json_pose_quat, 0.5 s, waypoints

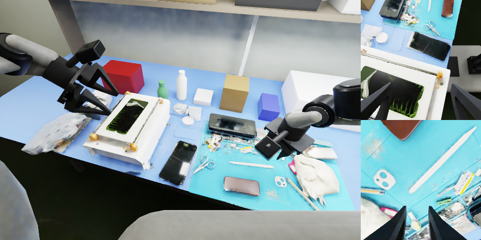R 360 -217 75, -1 1 -100, 83 55 0, 26. L 402 232 233, 1 -70 -71, -100 0 -1, 69. Base. Camera 65 60 511, 70 0 -71, 0 -100 0
{"right": {"position": [0.360, -0.217, 0.075], "rotation": [0.005, -0.472, -0.881, -0.004], "gripper": 0.026}, "left": {"position": [0.402, 0.232, 0.233], "rotation": [0.267, 0.653, -0.655, 0.272], "gripper": 0.069}, "base": [0.000, 0.000, 0.000]}

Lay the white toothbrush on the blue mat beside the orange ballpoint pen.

{"right": {"position": [0.407, -0.289, 0.070], "rotation": [0.000, -0.241, -0.970, 0.000], "gripper": 0.025}, "left": {"position": [0.403, 0.231, 0.233], "rotation": [0.267, 0.652, -0.655, 0.273], "gripper": 0.070}}
